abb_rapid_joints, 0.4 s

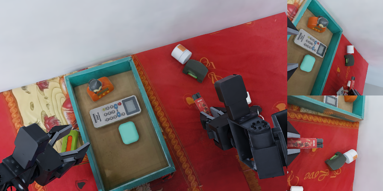R joints 3 -60 35 -140 -85 30 -62, 309 -173 112, 59 9 -80, 14 -99 -1, 20. L joints 16 52 -10 -131 24 35 -29, 344 140 133, 39 -70 -60, -87 -49 0, 51. Camera 145 44 840, 34 -11 -94, -30 -95 0
T_ROB_R: MoveAbsJ [3.0,-60.3,35.2,-139.7,-84.7,29.7,-62.3], vmax, fine, tool0;
T_ROB_R: g_MoveTo 20.2;
T_ROB_L: MoveAbsJ [15.8,52.3,-9.7,-131.3,24.2,34.7,-29.5], vmax, fine, tool0;
T_ROB_L: g_MoveTo 51.0;

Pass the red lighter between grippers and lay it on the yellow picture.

T_ROB_R: MoveAbsJ [-16.0,-50.5,42.2,-138.3,-85.8,51.6,-53.8], vmax, fine, tool0;
T_ROB_R: g_MoveTo 8.6;
T_ROB_L: MoveAbsJ [-9.9,52.5,-26.4,-119.2,17.0,27.8,-54.8], vmax, fine, tool0;
T_ROB_L: g_MoveTo 47.3;
